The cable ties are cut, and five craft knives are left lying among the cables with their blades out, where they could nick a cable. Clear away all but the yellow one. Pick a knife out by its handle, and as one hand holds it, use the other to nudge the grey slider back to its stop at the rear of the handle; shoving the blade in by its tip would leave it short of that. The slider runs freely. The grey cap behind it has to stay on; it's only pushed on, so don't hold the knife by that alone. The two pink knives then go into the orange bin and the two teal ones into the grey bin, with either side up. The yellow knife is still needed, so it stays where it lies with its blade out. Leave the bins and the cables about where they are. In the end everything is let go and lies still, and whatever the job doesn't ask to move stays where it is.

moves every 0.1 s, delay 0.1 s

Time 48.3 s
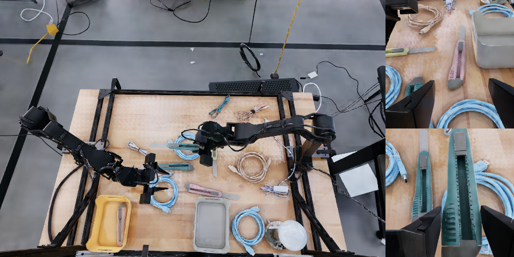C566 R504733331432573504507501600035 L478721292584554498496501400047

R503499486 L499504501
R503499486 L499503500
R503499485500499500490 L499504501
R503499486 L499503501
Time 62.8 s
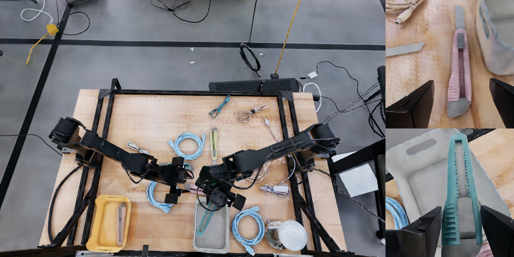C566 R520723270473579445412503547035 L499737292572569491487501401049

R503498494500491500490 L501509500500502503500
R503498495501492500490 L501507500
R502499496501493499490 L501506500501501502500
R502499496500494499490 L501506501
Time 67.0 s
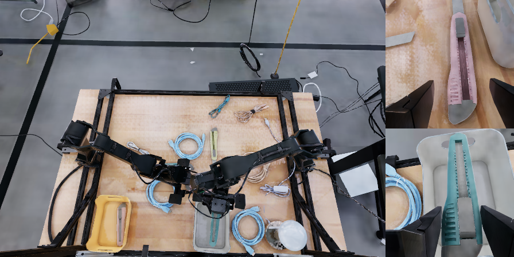C566 R524725264497582443401505512035 L502745292565575488482500402049

R501514499506491500490 L503509499
R502513499505491500490 L503509500
R501508499503494500490 L502505499
R501507499502496500490 L502505500
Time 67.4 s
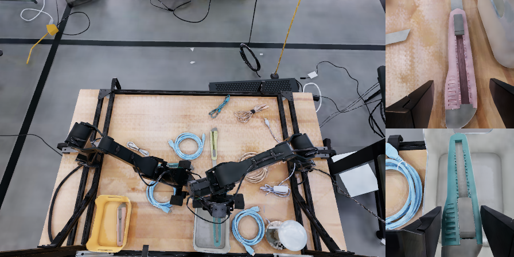C566 R525730263504586449400504499035 L503749292565575488482500402049

R501509499502497500490 L502505499
R501511499503496500490 L502506499
R501510499502496500490 L502506500
R500508499502497500490 L502505500
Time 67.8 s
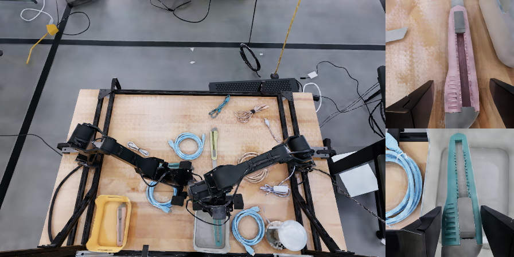C566 R525734263507587452400505495035 L504751292566575488482500402049

R501508500502497500490 L502504500
R500507500502497500490 L502504500
R501506500 L502503500
R500506500501498500490 L502503500
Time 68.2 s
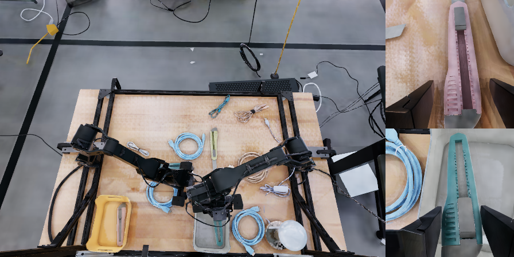C566 R525737263509589454401505491035 L505753292565575488482500402049

R500504500 L501502499
R500504500 L501501499
R500504500 L501501500
R500504500 L501502500
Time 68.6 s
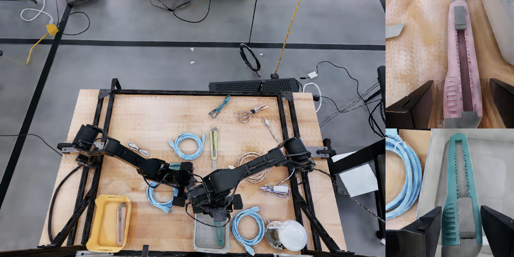C566 R526738263510589455401505489035 L505753291565575488482500402049

R500503500
R500504500 L500502500
R500504500 L501502500
R500503500
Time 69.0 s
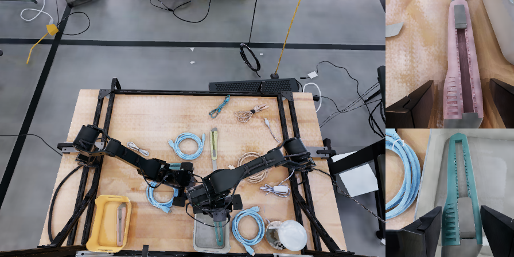C566 R526740263509589455401505489035 L505754291566575488482500402049

R500503500 L500502500
R500503500 L501501500
R500504500501499500490
R500504500 L500502500
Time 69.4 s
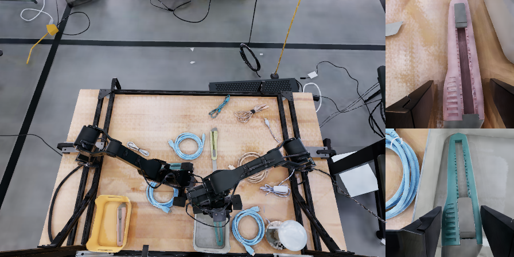C566 R526741263510589455401505489035 L505755291565575488482500402049

R500503500 L500501500
R500503500 L501502500
hold
hold
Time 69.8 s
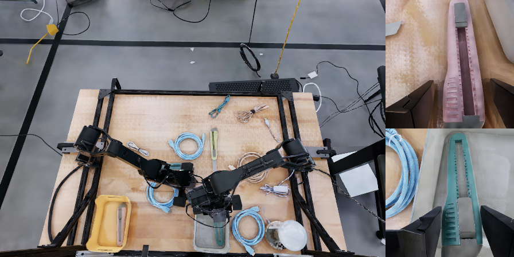C566 R526742263510589456401505488035 L506755291566574488482500402049

hold
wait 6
R500500500500500500514 L500500500500500500460
R500501500500500500514 L500501501500500501460
R500500500500500500512 L499501500500500501463
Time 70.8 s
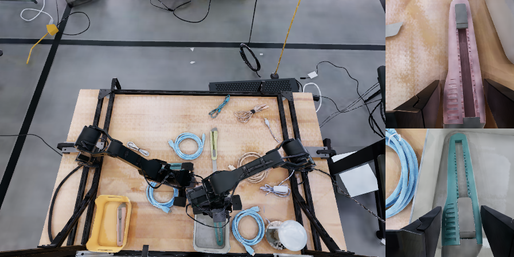C566 R526742263510589456401505488040 L506755291566574489482500402037

L499500500500500500466
L499500500500500500466
L499501501500500500466
L500500500
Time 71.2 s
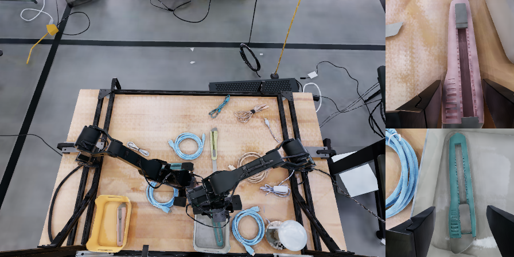C566 R526742263510589456401505488047 L506755292566574488482500402035

R500493500 L500494500
R500488500 L499488500
R500484500 L499484500
R500485500 L500483499
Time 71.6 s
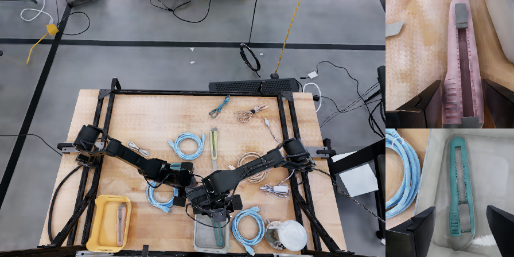C566 R526739263510589456401505488047 L505753292565575489482500402035

R500486500 L499484499
R499486501 L497484500
R499485500 L497484500
R498486501 L495484499
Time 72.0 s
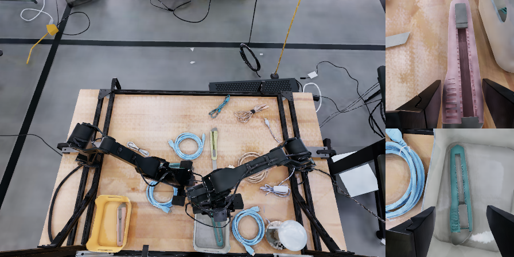C566 R525733263510589456401505488047 L505748291565575488482500402035

R497485502 L493484499
R497486503 L493484499
R498491502 L496491499
R499496501 L499495500
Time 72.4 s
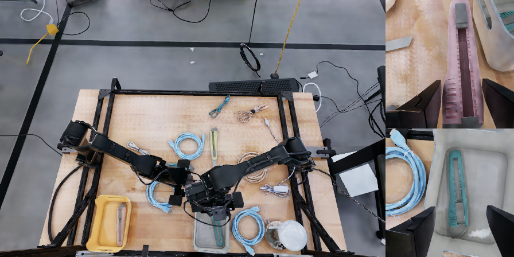C566 R524728263510589456401505488047 L502742291565575488482500402035

R499498500 L500497500
R499497500 L500497500
R499497501 L500496500
R499497501 L499497499
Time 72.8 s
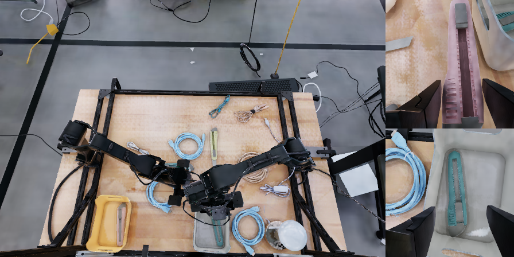C566 R524726264510589456401505488047 L502742291565575488482500402035

R499498501 L500497500
R499498501 L500497500
L500497501
L501497501
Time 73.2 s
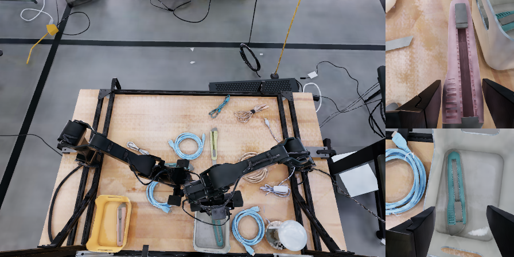C566 R523725264510589456401505488047 L502742291565575488482500402035

hold
L501498500
L501497500
L500498500
L501498500
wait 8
R500494500499501500500 L495495502
R499488501499503501500 L491492503
R500485502499504501500 L489491505
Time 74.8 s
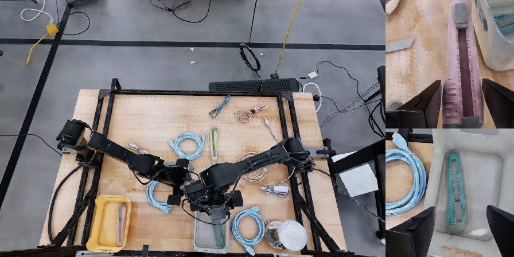C566 R523724264509589455401505489047 L501740291565575488482500402035

R500486504498507502500 L489491503
R499486506497510503500 L489492503500499500490
R498489508495514503500 L488492501500498500490
R499491510494516504500 L487493500500497501490
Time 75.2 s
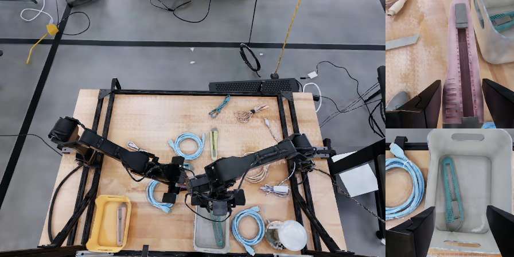C566 R523719266501588452400501500047 L497736292566575489482500402035

R499493511493518504500 L487495499500496501490
R498494510493518504500 L487496497500495501490
R499494510493518504500 L486497495500494501490
R499495511494518505500 L487497495501494500490
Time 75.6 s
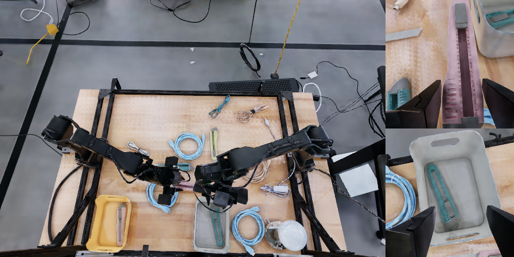C566 R523716270484583446403497524047 L491734291566575493488501401035

R498495512494519505500 L487498494501494500490
R498496512494519504500 L487499494500494501490
R499496512493518504500 L487498494500494501490
R499495511493518505500 L487498494500494501490
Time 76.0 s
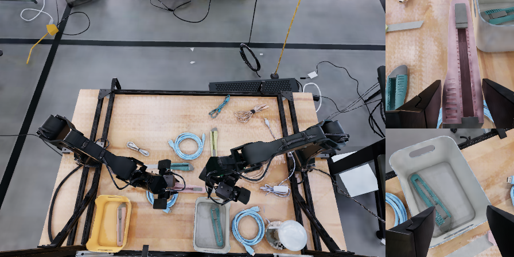C566 R522714275464577446413494549047 L486732289566575499496502400035

R499496512493518505500 L487498495500494500490
R499495512494519504500 L487498494500493500490
R499496512494519504500 L487498494500493501490
R498495512493518505500 L488497494500494501490
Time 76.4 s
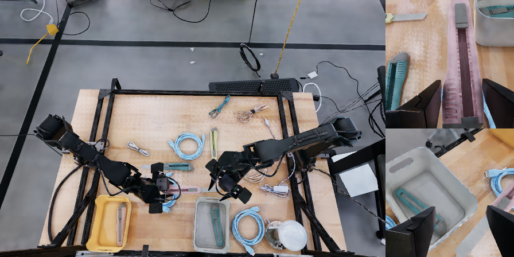C566 R522712280446569452429493570047 L481731286566575505505503400035

R497496511493518505500 L488498494500494501490
R497496511493518504500 L487498494501494500490
R495497512494519504500 L487497494500494500490
R493498512494519505500 L487498494500494501490
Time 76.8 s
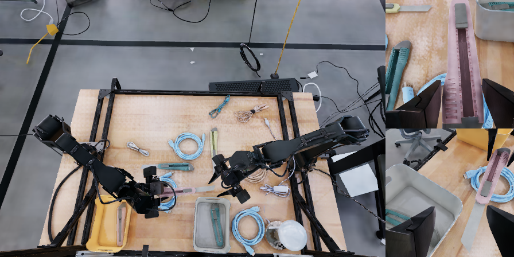C566 R521711285431561462449496586047 L476730283565575512513504401035

R491500509494517505500 L487498494500493501490
R489502508494516504500 L488498494501493501490
R488504505495512503500 L490498495500495500490
R487506502497508502500 L492500496500496500490
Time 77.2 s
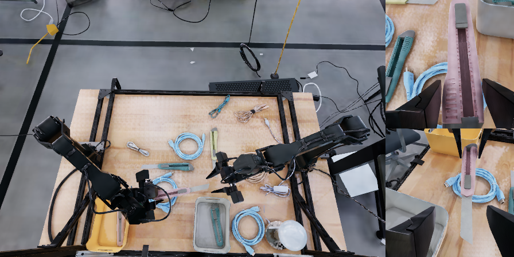C566 R518711288420554475471500596047 L471729280563576518522504403035

R487507500499504501500 L496500499
R488507498
R489506498
R490505498
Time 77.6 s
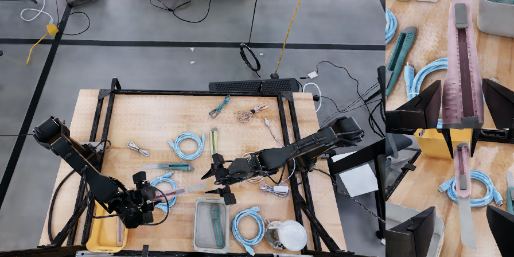C566 R513714288418553479476501597047 L470729280563575519525504403035

R490505498
R492505498
R492504499499501500500
R494504499
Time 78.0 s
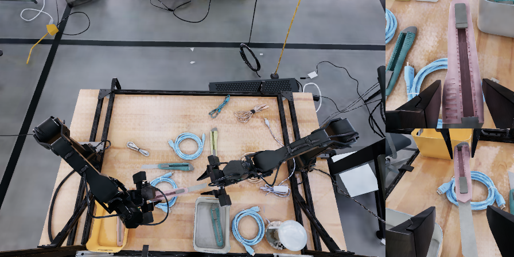C566 R509716287418553479476501597047 L470729280563575519525504403035

R494503499
R494503499
R494502499
R496503499
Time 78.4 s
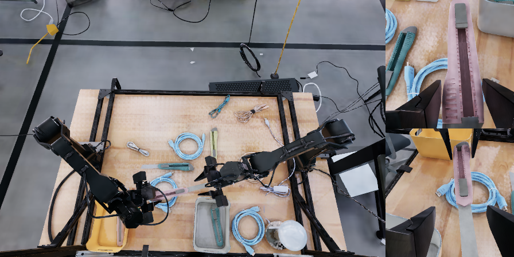C566 R507718287418553479476501597047 L470729280563575519525504403035

R497502499
R497501500
R497501499
R497501499
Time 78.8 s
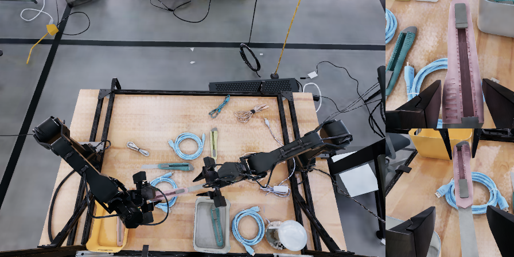C566 R505719286418553479476501597047 L470729280563575519525504403035

R497501499
R497502500
R497501499
R497501499
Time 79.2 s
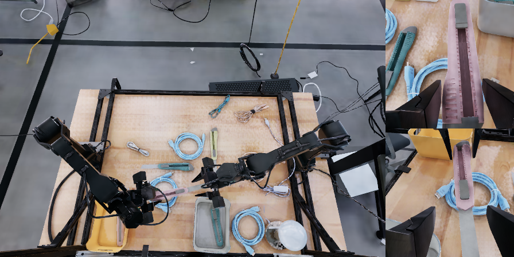C566 R504720286418553479476501597047 L470729280563575519525504403035

R497501500
R498501499
R497501500
hold
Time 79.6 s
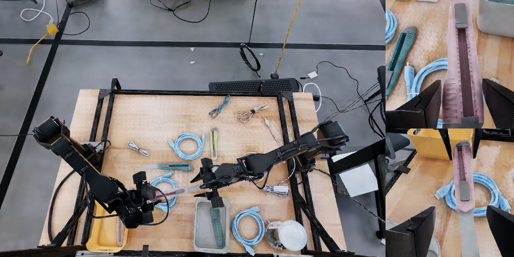C566 R503720286418553479476501597047 L470729280563575519525504403035

R498500499
R498501499
R498501499
hold
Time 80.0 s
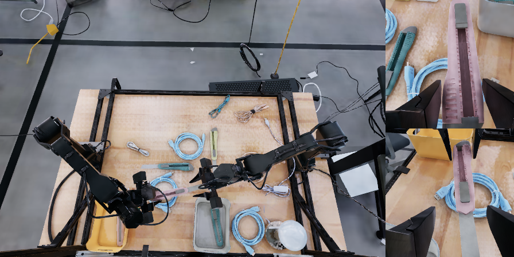C566 R502721286418553479476501597047 L470729280563575519525504403035

hold
hold
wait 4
R497503500500500500460
R494506499500500500460
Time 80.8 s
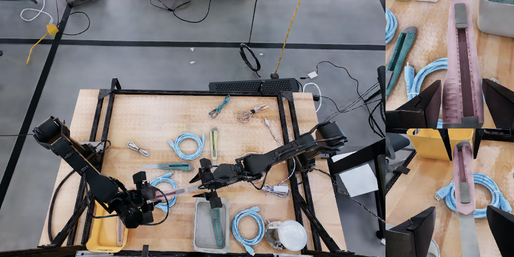C566 R502721286418553479476501597041 L470729280563575519525504403035

R492506500500500501465
R493507500501500500484
R493506500
R492506501
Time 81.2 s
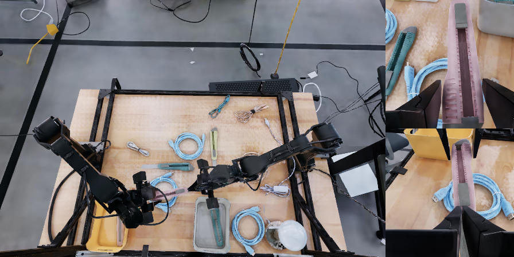C566 R499724285418553479477501597000 L470729280563575519525504403035

R493507500
R495508500
R494506499
R492504498
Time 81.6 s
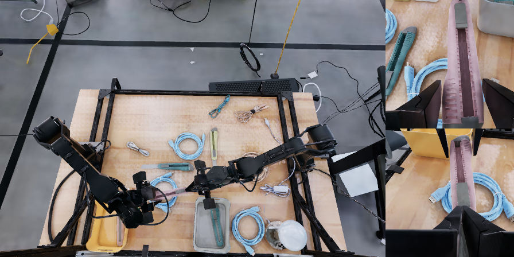C566 R497726285418553480477501597000 L470729280563575519525504403035

R489503497
R487501496
R486500496
R486501497
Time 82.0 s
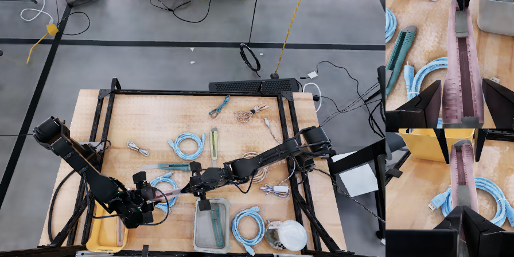C566 R492727284417553480477501597000 L469729280562576519525505403035

R485501497
R485500497
R486501496
R488501497
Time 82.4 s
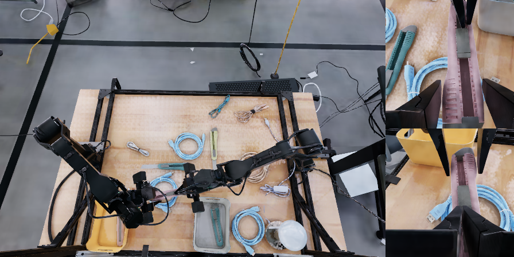C566 R486727283417552480477501597000 L469729280562576519525505403035

R488502497
R487502497
R486502497
R486501496
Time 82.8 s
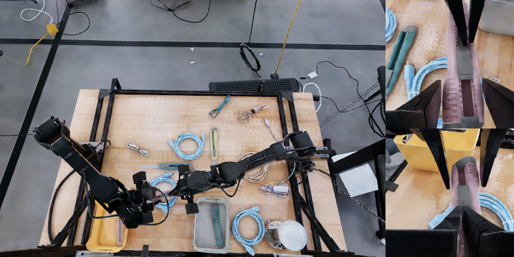C566 R481727281417552480477501597000 L469729280562576519524505403035

R487502497
R488502497
R489503498
R492504498
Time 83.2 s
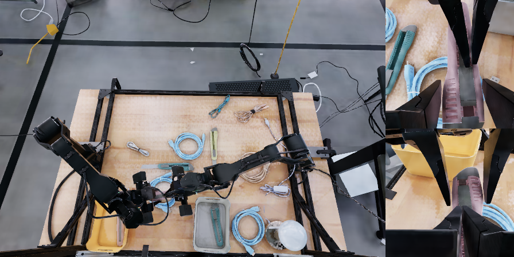C566 R475726280417552480477501597000 L469729280562576519524505403035

R495503499
R497503500
R500500500
R502497501
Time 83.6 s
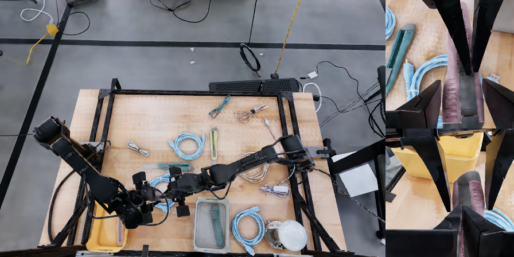C566 R474726279418553479476501597000 L469729279562576519524505403035

R505493502 L501498501
R507490502
R509489501
R509490502 L499502499
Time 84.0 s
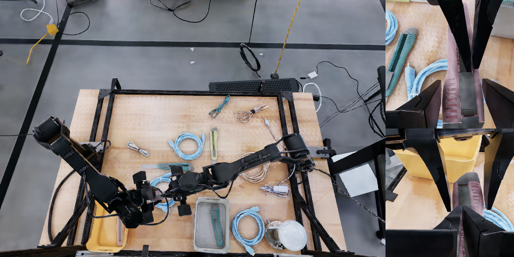C566 R476724280418553479476501597000 L470728280563575520525504403035

R509491503 L499503499
R506494502
R503499501
hold
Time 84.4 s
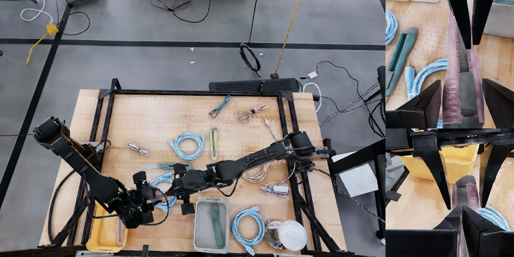C566 R478720280418553479476501597000 L470728280563575520525505403035

hold
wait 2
R505499502500500501540 L494499498500508501490
R511499503500500501540 L489499496501515501490
R514500505500500500540 L487499495501518501490
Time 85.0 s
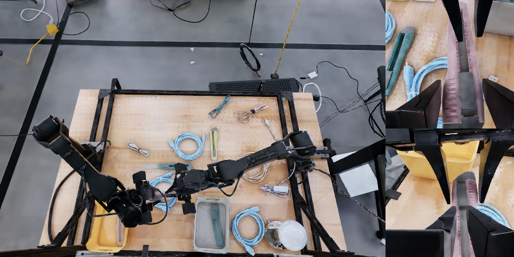C566 R480720281418553479476501597018 L468728279563576515519504402035

R514500505500500499522 L486500495501517501490
R513501506500501499508 L486499494501517501490
R512502507500501498500 L486499494501518500490
R511503508500501498500 L486499495501518501490
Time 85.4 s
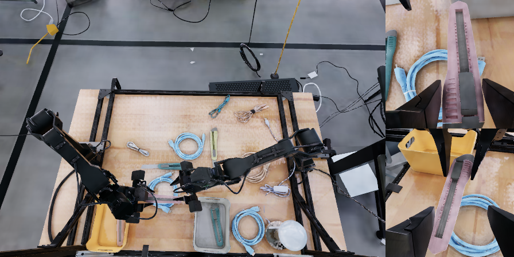C566 R485720283418553480477501597049 L463728277564577500494505400035

R511503509500502498500 L486499495501518501490
R509505510500502497500 L486499495501518501490
R508506511500502497500 L486500494501517501490
R506506511500502497500 L486499494500517501490
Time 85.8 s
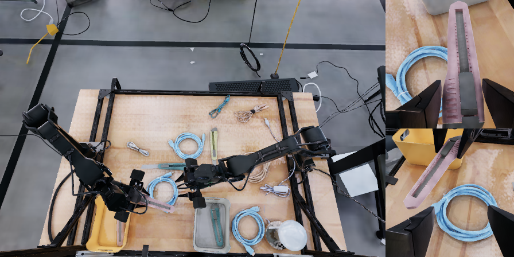C566 R489722287419556482479501598049 L458728275560578485469505405035

R506508511500503496500 L486499495501517501490
R504507511500503496500 L486499496501518501490
R503508513500503496500 L485499494501518500490
R503509512500503496500 L486499495500517501490
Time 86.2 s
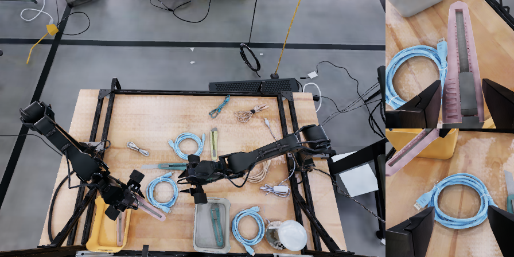C566 R491725291422561485483502599049 L453727273553579471447505415035

R503510511500503496500 L486499494501518501490
R503510511501503496500 L486499495501518501490
R503509512501502496500 L485499494501518501490
R503509512500502496500 L485499495501517501490
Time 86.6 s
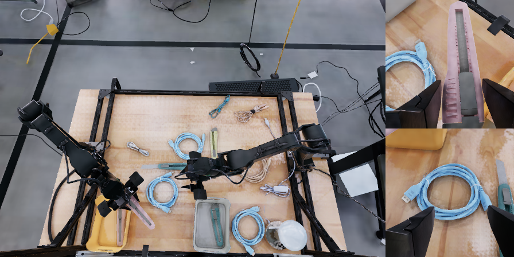C566 R492728296424565489487502599049 L448727271543581459428503431035

R503510511500503496500 L485499495501517500490
R503510511500503496500 L485499495500518501490
R503509512500503496500 L486500495500518501490
R503509512500503496500 L486499495501518501490
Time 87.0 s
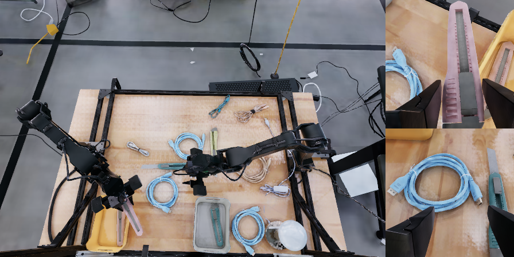C566 R494731301428568492491502600049 L443726269530581450413502450035

R502509512500503496500 L485499495501518501490
R503509512500503496500 L485499495501517501490
R503508512500503496500 L485500495501517501490
R502506507500502497500 L492500497501511500490
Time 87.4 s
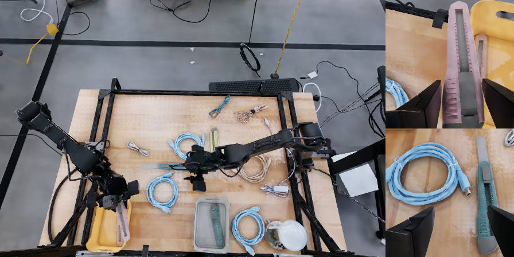C566 R495735306431572495495502600049 L437725267516582445404500473035

R501506506500501498500 L492500497500510500490
R501506507500501498500 L490499497500512501490
R502505507500502497500 L490499497500511501490
R502505506500502497500 L491499497501510501490
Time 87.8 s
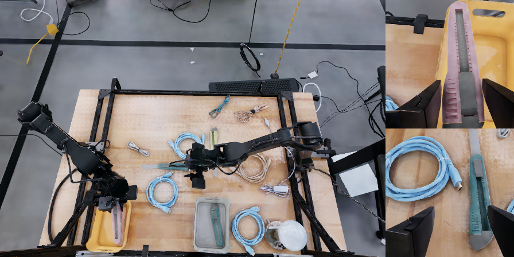C566 R495737309434575497498502600049 L434725265506582443401499489035

R501505506 L492500497501510501490
R501506507500502498500 L491500497500511500490
R501504505 L494500498500508500490
R501502504500501498500 L495500499500506500490
